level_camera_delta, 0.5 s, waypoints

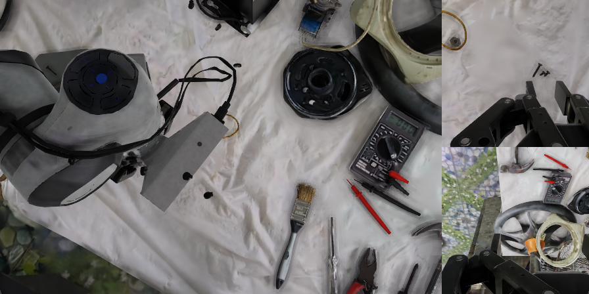R 299 500 -47, 20 90 40, -89 0 45, 88. L -114 836 162, 0 100 0, -61 0 -79, 29. Camera 886, 0 98 20, 100 0 0

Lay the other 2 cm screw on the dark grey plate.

L517519486500515501499
